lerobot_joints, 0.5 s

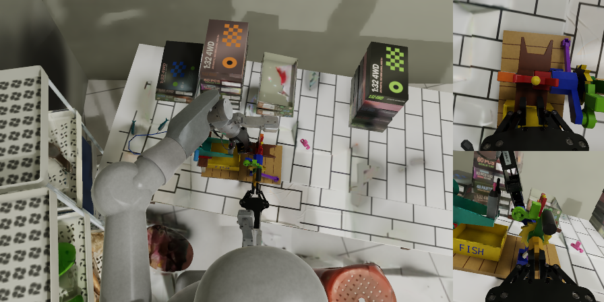R joints -16 6 -43 -100 -16 6 -48, 410 -49 108, 100 -8 -1, -7 -97 24, 5. L joints -93 5 117 -46 -58 24 -58, 542 -27 123, 0 -42 -91, -100 -1 0, 14. Camera 68 54 1236, 38 -1 -93, 2 -100 2
{"right_j1.pos": -16.1, "right_j2.pos": 6.0, "right_j3.pos": -43.2, "right_j4.pos": -100.2, "right_j5.pos": -15.7, "right_j6.pos": 6.2, "right_j7.pos": -48.4, "right_grip.pos": 8, "left_j1.pos": -92.7, "left_j2.pos": 4.5, "left_j3.pos": 116.8, "left_j4.pos": -46.0, "left_j5.pos": -58.4, "left_j6.pos": 23.6, "left_j7.pos": -58.5, "left_grip.pos": 20}

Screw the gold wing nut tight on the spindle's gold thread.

{"right_j1.pos": -17.4, "right_j2.pos": 4.4, "right_j3.pos": -41.1, "right_j4.pos": -98.6, "right_j5.pos": 20.6, "right_j6.pos": -30.3, "right_j7.pos": -36.7, "right_grip.pos": 0, "left_j1.pos": -92.7, "left_j2.pos": 4.5, "left_j3.pos": 116.8, "left_j4.pos": -46.0, "left_j5.pos": -58.4, "left_j6.pos": 23.6, "left_j7.pos": -58.5, "left_grip.pos": 20}
